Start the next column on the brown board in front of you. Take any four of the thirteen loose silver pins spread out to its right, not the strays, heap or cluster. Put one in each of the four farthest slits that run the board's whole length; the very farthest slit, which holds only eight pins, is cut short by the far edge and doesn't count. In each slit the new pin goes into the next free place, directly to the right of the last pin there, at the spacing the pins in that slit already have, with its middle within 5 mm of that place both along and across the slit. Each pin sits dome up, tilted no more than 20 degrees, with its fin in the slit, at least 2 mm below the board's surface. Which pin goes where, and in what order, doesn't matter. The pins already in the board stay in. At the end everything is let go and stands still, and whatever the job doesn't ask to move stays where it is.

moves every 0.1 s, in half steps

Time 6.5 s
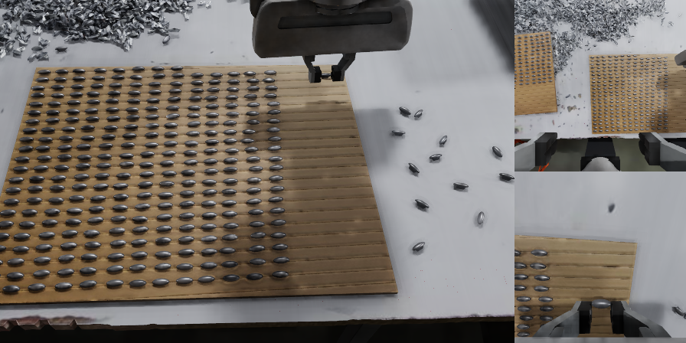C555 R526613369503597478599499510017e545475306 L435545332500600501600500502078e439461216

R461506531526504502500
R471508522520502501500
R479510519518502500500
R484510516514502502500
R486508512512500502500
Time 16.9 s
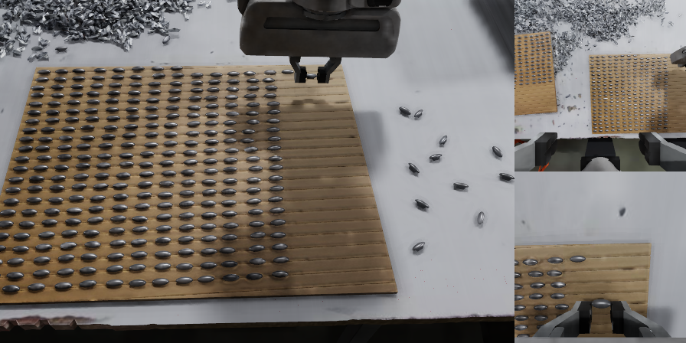C555 R521614368499598482600502503017e544474306 L435545332500600501600500502078e439461216

R478508513516496498500
R482510514516498498500
R480512511516498498500
R483508508512498500500
R489504509510498499500
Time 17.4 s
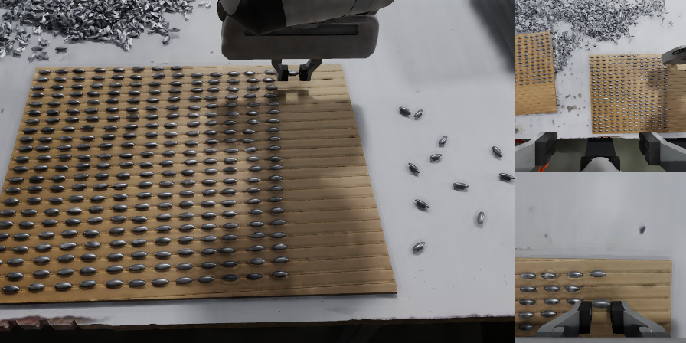C555 R516616372499600496600501506017e540476306 L435545332500600501600500502078e439461216

R495502505
R496506501
R496510501502500498500
R493512505
R491514505504500501500
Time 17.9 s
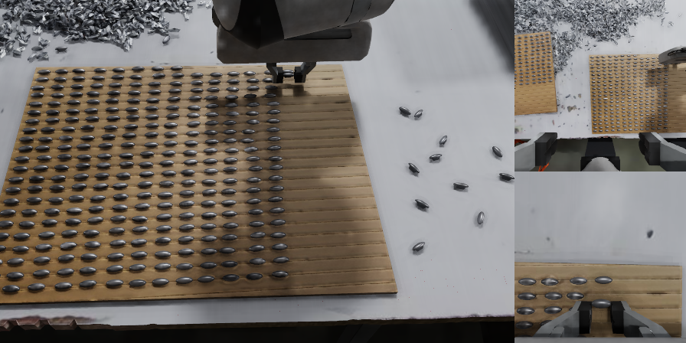C555 R514619372500600498600500506017e538477308 L435545332500600501600500502078e439461216

R495506503
hold
hold
hold
hold
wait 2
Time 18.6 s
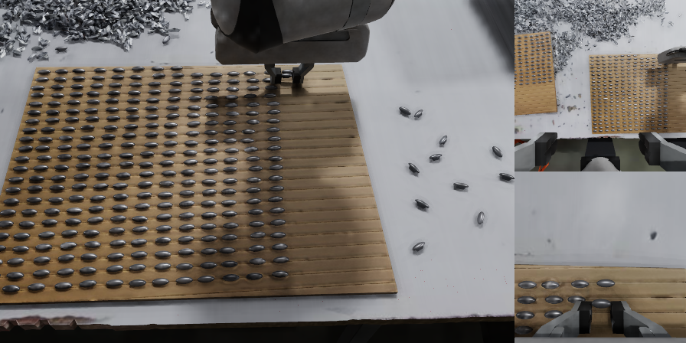C555 R514619373500600499600500506017e538478308 L435545332500600501600500502078e439461216

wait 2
R502504500500498498500
R504508503
R504510503
R499512504
R497508504
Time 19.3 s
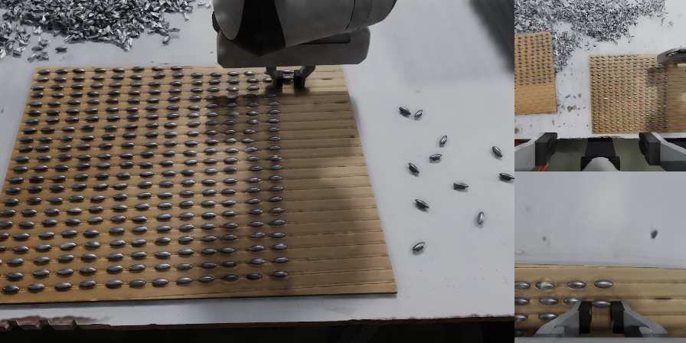C555 R515620373500600499600500507017e538479309 L435545332500600501600500502078e439461216

R500506502
R500506502
R500504502
R500504502
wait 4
R500502502500500500506
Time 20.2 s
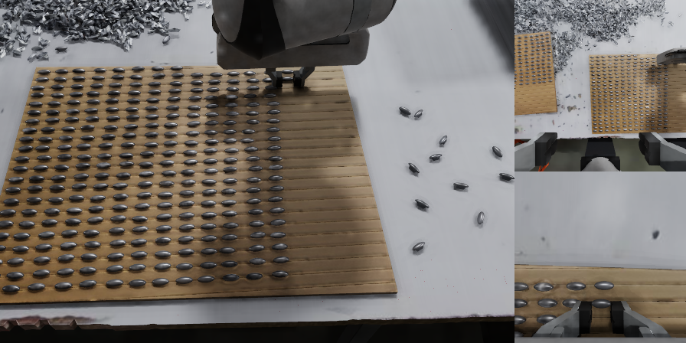C555 R515621373501600499600500507018e538479309 L435545332500600501600500502078e439461216

R500500502500500500506
hold
R498498498
R498486498
R498476498
R516466486490498499500
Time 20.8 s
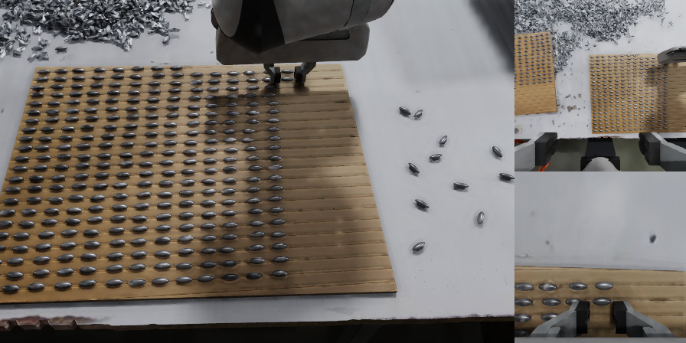C555 R515619373501600499600499507022e538478308 L435545332500600501600500502078e439461216

R534464474480496497500
R551470465472494496506
R556476461470492496506
R541484467478494497500
R541486469478496497500
